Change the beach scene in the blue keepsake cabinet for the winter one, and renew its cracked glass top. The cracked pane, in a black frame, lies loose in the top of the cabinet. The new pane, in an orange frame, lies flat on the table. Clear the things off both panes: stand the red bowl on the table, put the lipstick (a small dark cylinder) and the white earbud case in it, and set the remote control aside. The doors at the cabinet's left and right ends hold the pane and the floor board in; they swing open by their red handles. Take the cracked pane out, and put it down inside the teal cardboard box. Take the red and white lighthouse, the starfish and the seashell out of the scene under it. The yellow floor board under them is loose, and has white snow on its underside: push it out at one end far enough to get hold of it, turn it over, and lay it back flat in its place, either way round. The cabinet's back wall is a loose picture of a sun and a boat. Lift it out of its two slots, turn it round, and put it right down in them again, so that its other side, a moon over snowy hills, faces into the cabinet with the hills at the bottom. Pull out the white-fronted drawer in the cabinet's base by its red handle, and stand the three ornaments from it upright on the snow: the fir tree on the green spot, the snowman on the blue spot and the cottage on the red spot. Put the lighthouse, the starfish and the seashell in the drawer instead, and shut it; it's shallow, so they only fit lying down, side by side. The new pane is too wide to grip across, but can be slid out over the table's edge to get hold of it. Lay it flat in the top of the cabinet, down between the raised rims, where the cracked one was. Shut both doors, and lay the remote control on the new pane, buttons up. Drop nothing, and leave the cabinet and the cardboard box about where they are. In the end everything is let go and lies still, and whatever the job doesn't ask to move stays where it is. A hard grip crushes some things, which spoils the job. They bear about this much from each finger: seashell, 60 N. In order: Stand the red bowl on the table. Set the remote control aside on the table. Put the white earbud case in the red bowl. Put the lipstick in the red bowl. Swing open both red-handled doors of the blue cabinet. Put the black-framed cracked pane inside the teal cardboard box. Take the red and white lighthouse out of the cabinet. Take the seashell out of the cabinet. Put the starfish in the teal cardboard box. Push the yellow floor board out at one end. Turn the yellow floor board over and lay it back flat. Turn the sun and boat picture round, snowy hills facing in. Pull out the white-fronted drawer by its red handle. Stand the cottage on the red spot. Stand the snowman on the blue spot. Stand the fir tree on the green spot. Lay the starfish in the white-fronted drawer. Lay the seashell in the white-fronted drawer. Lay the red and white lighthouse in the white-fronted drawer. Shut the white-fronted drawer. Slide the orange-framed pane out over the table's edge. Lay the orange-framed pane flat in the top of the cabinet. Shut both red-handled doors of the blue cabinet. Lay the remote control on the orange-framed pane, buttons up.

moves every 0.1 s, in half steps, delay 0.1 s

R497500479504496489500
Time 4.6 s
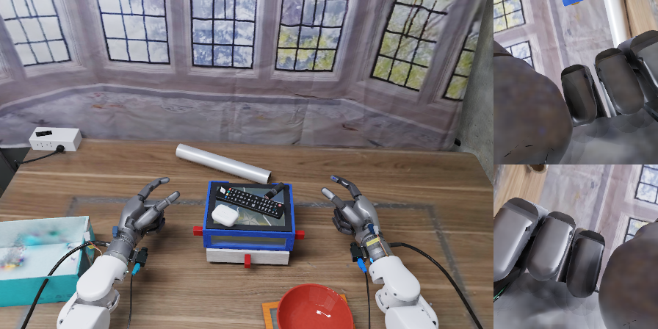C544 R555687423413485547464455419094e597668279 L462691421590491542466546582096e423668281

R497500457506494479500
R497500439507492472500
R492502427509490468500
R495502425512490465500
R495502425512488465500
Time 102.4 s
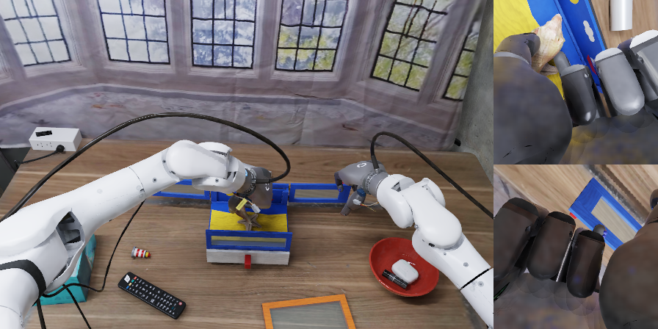C544 R568692419509598517498517401055e614648295 L501698418455577546583516553019e430623331

L450504507500486500500
L454504503500486500500
L443506505501480499500
L426510507501476499500
L450508504499486499500
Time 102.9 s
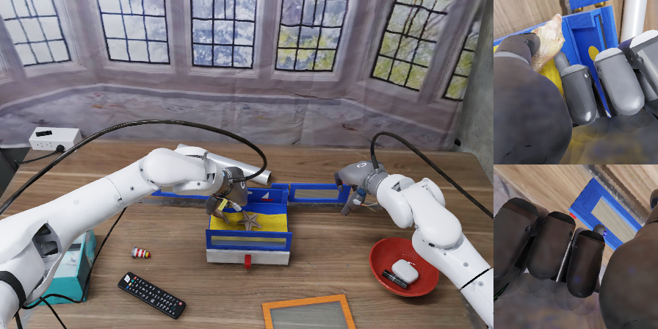C544 R568692419509598517498517401055e614648295 L486701419448576538573517566019e423625327

L453506504501486499500
L442506506501480499500
L425512505500476500500
L450506504500484500500
L453506504503486500500
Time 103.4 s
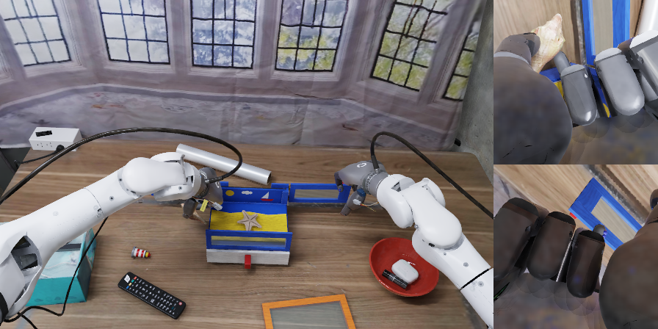C544 R568692419509598517498517401055e614648295 L471704420442576529562517577019e417627323

L442508504504482499500
L425514503503476500500
L450508501500484500500
L455506500501486499500
L440506502503482500500
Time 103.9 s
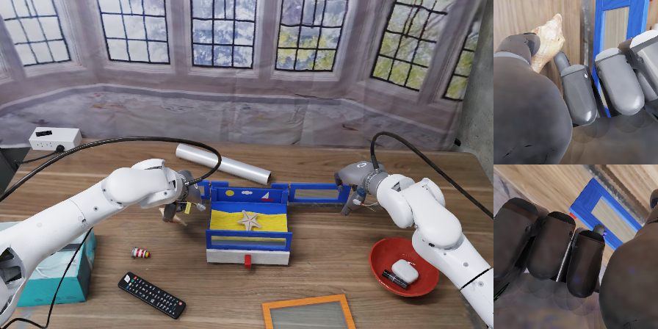C544 R568692419509598517498517401055e614648295 L458708420439576522550516585019e413629319

L423512501503478500500
L450508501501486499500
L452508500503486500500
L441508499503482500500
L428512497503478500500
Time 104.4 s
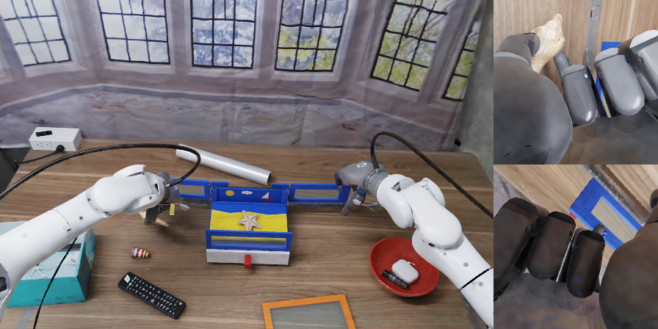C544 R568692419509598517498517401055e614648295 L444711419436576514537515592019e409631315

L449508500503484500500
L474522501500492500500
L489532502
L493534501
L497530500
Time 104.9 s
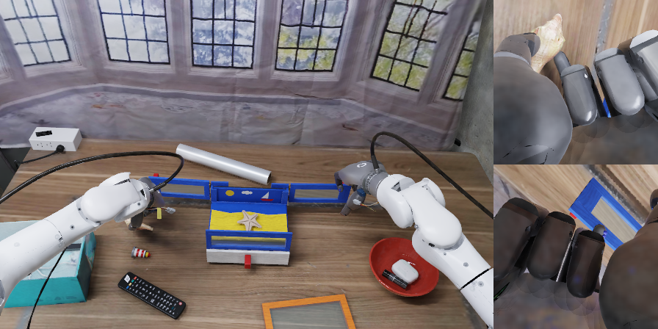C544 R568692419509598517498517401055e614648295 L435717419435575508529514595019e408633313

L499522501501498499500
L500514503
L501512501
L501512501
L503512503
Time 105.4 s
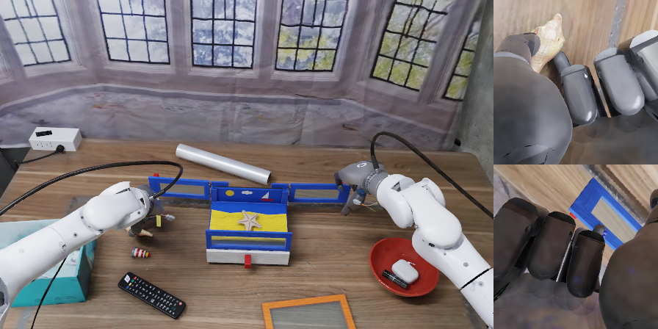C544 R568692419509598517498517401055e614648295 L434722418435576508528514595019e409635313

L503512503
L503512503
L503506503500500500526
L503500503500500500526
L503496503500500500512
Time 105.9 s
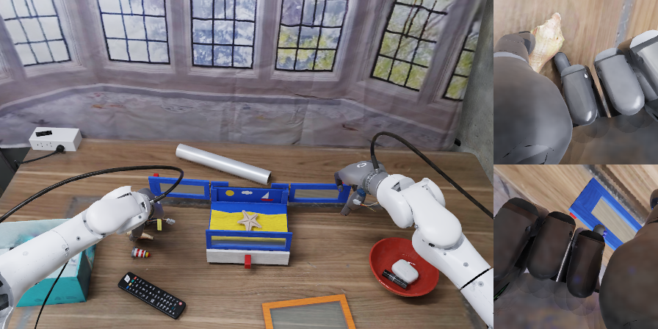C544 R568692419509598517498517401055e614648295 L434725418435576508528514595032e410636313

L503496503
L503496503
L503496503
L501496501
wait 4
L500478500
L500458500
L518436505500506497500
